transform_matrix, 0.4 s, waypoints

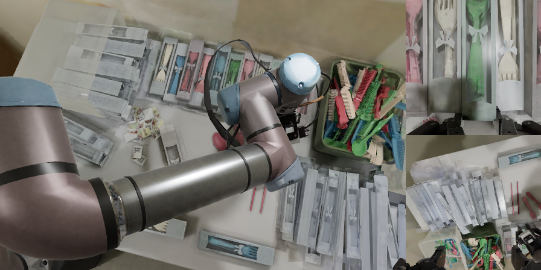R 371 -373 401, 44 1 -90, 4 100 3, 87. L 628 -110 34, 0 0 -100, 19 -98 0, 42. Camera 310 -59 856, 24 11 -96, 42 -91 0
right matrix: -0.896 0.037 0.443 0.371 0.048 0.999 0.014 -0.373 -0.442 0.034 -0.897 0.401; gripper: 0.087
left matrix: 0.982 0.189 -0.002 0.628 0.189 -0.982 0.001 -0.110 -0.002 -0.002 -1.000 0.034; gripper: 0.042

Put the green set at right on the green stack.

left matrix: 0.982 0.191 -0.002 0.621 0.191 -0.982 0.000 -0.106 -0.002 -0.001 -1.000 0.073; gripper: 0.030
